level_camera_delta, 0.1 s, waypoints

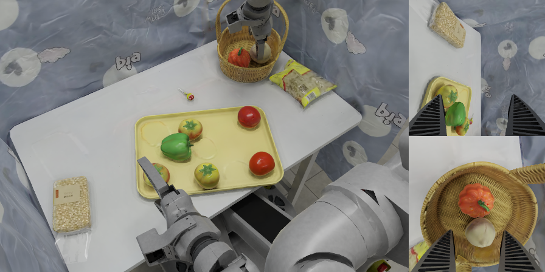R 180 794 998, 11 92 38, -24 -34 91, 90. L -120 721 410, -50 38 78, -21 -93 31, 119. Camera 906, 0 80 60, 100 0 0

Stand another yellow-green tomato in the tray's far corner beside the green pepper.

R482484487498503502501
